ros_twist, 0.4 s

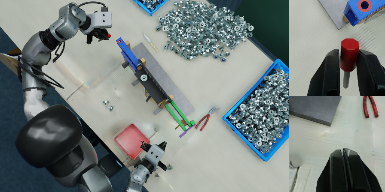R 229 -213 94, 87 7 -49, 15 -98 12, 0. L 346 222 202, 34 -38 -86, -67 -74 6, 14. Camera 201 -133 1013, 11 12 -99, 72 -69 0

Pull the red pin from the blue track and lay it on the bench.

right_twist: {linear: {x: 0.029, y: -0.004, z: 0.048}, angular: {x: 0.15, y: -0.44, z: -0.11}}
right_gripper: {position: 0.000}
left_twist: {linear: {x: -0.041, y: 0.060, z: -0.120}, angular: {x: 0.30, y: 0.35, z: 0.08}}
left_gripper: {position: 0.000}
